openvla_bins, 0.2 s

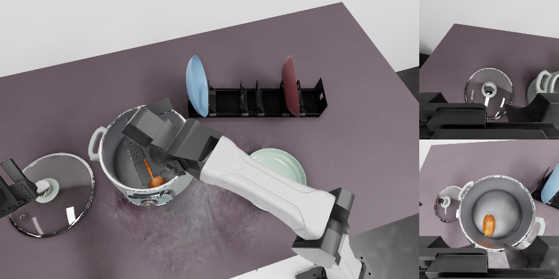R -116 71 621, -41 6 91, 83 -39 40, 71. L -449 132 604, -33 -23 92, 87 -44 20, 74. Camera 776, 0 -42 -91

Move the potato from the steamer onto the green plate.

127 128 129 128 127 129 248 128 128 128 128 128 128 254
